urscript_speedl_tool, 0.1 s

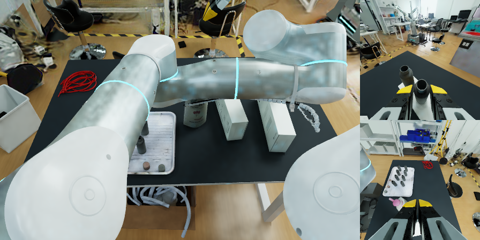R 83 356 701, -57 82 -1, -3 -1 100, 0. L 380 585 663, 53 71 47, 66 0 -75, 33. Camera 757, 0 78 63, 100 -1 0

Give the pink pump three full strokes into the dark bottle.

speedl(in_tool([0.000, 0.000, 0.000, 0.00, 0.00, 0.00]), a=5) # right
rq_move(255) # right
speedl(in_tool([-0.013, 0.001, 0.006, 0.00, 0.00, 0.00]), a=5) # left
rq_move(170) # left
